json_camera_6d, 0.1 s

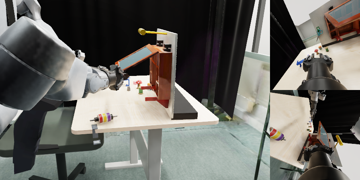R -27 -57 945, 47 -12 88, 7 -98 -17, 0. L -97 -77 1315, 91 16 38, 20 63 -75, 29. Camera 406, 0 -95 -30
{"right": {"position": [-0.027, -0.057, 0.945], "rotation": [-0.882, -0.140, 0.449, 0.068, -0.983, -0.172], "gripper": 0.000}, "left": {"position": [-0.097, -0.077, 1.315], "rotation": [0.360, -0.759, -0.543, 0.204, 0.632, -0.748], "gripper": 0.029}}

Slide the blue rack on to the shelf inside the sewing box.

{"right": {"position": [-0.042, -0.097, 0.932], "rotation": [-0.886, -0.138, 0.443, 0.063, -0.982, -0.180], "gripper": 0.000}, "left": {"position": [-0.096, -0.077, 1.356], "rotation": [0.325, -0.884, -0.337, 0.375, 0.447, -0.812], "gripper": 0.032}}
